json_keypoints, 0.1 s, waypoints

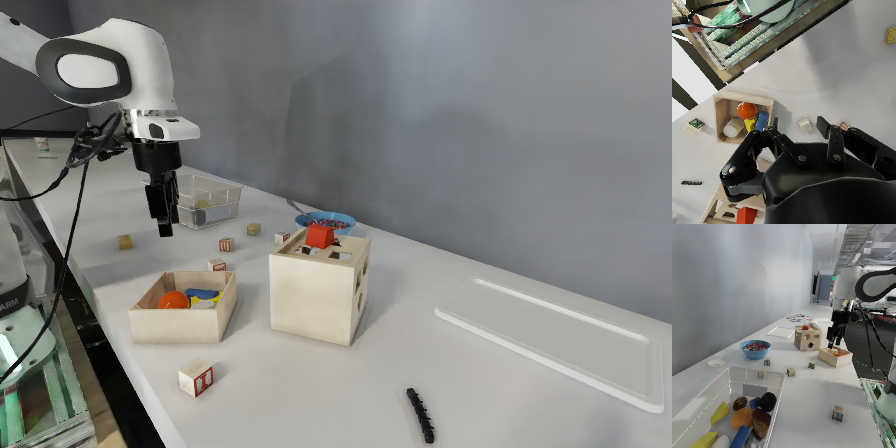R 269 -95 134, 4 0 -100, 49 87 2, 69. Camera 59 -748 357, 68 66 -32, 70 -71 4
{"arm": {"points": [263.8, -95.2, 253.6, 247.3, -134.0, 132.7, 290.6, -56.2, 134.6]}}

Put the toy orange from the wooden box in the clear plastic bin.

{"arm": {"points": [249.1, -132.6, 256.6, 228.9, -171.7, 136.4, 274.1, -95.2, 136.8]}}
